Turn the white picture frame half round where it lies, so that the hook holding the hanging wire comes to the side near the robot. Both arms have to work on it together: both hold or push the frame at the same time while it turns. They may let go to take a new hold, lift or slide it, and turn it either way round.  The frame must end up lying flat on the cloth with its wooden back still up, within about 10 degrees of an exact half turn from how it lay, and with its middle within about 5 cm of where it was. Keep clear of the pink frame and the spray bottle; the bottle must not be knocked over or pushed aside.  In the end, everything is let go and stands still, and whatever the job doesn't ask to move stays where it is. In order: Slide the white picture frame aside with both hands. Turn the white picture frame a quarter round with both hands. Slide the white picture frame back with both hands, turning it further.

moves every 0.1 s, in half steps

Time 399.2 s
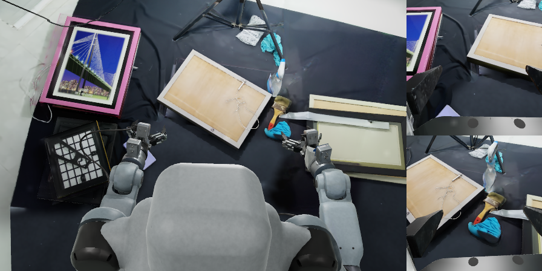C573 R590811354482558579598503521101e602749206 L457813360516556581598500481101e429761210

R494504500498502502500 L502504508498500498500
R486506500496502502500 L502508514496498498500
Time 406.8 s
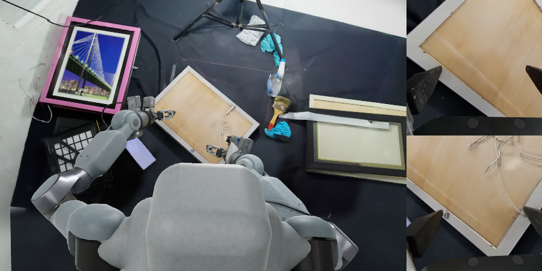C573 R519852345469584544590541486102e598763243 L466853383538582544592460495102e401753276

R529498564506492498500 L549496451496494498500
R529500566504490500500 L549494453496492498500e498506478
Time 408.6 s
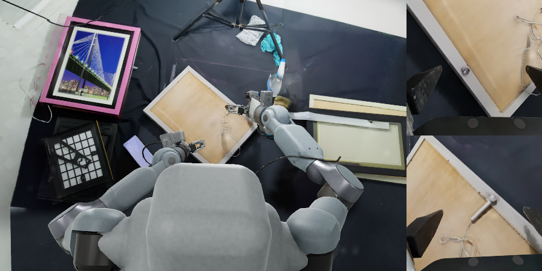C573 R539853393460580545591539511102e602752284 L496854347529585543589459521102e410763256

R506504514 L512502486
R504502514502498500500 L514502486498498498500
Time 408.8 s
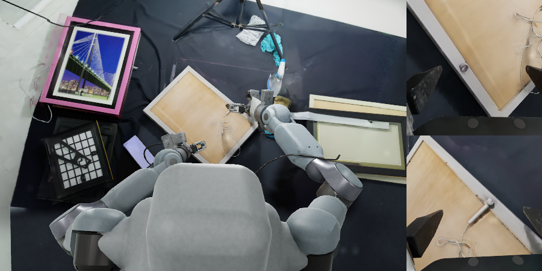C573 R540853394460580546591539512102e601751285 L497854346529586543589459521102e411764255

R504502512 L510502486
R504502510e502486520 L510502488
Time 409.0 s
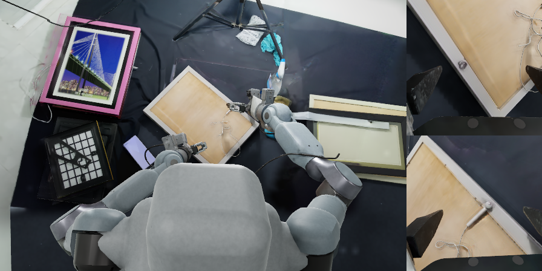C573 R540853395460579546591540512102e601751286 L498854345529586543588459522102e411764255

R502502510500498500500e504484522 L510502490
R502500506 L508500492
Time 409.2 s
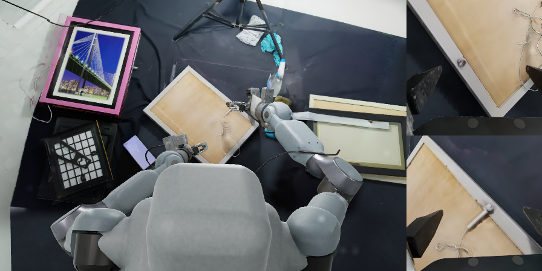C573 R541853396459579546591539513102e602749288 L499854345529586543588459522102e411764255

R504502502 L504500494
hold
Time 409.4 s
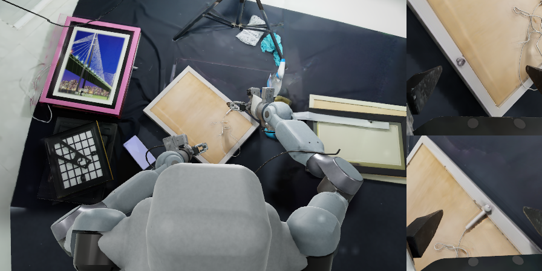C573 R541853396460579546591539513102e602749288 L499854344529586543588459522102e411764254

hold
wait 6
R498512504 L500514502498498500500
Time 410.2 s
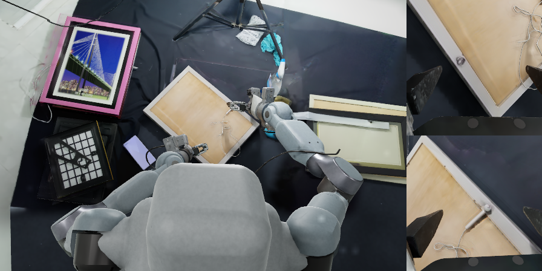C573 R541854396459579546591539513102e601749289 L499854344529586542588459522102e412764254

R496526506 L502526504
R494550498 L504548512
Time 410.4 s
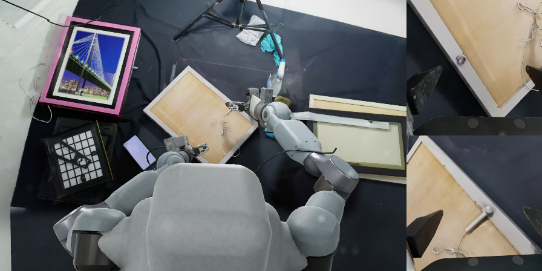C573 R540855397459579546591540513102e599750290 L500856344529586542588459523102e413765254

R494568490 L508566518
R498552488 L504552512
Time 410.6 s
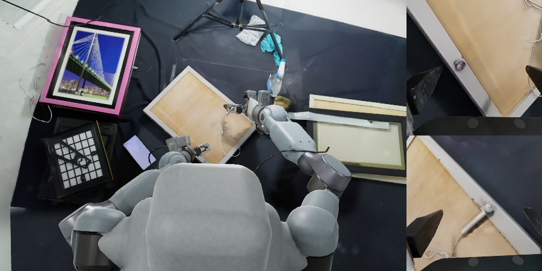C573 R538862396459579546591540513102e595752291 L501864346529586542588458523102e416766256

R496528482 L504522514
R488510480 L512500524
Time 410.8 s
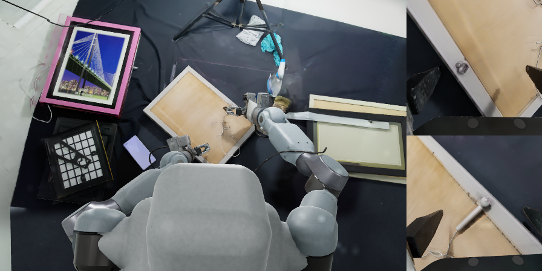C573 R538864395460579546591539513102e594753291 L502865347529586542588459524102e418767258

R476506476 L516492526
R474506476 L514490524
